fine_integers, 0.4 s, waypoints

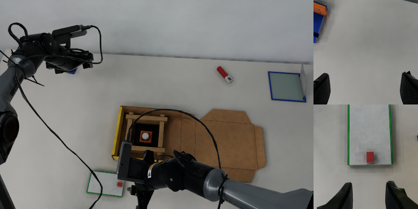R 147 41 94, 2 49 -87, 100 -5 -1, 30. L 501 249 112, 39 -16 -91, 13 -97 22, 65. Camera 14 -31 821, 45 3 -89, 6 -100 0
14669,4101,9355,-19882,-18821,-5175,2957,50108,24897,11243,28831,2518,5646,6454

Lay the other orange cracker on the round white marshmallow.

14665,4106,9354,-19875,-18812,-5174,3014,55743,30556,11216,29678,-1429,7482,6338
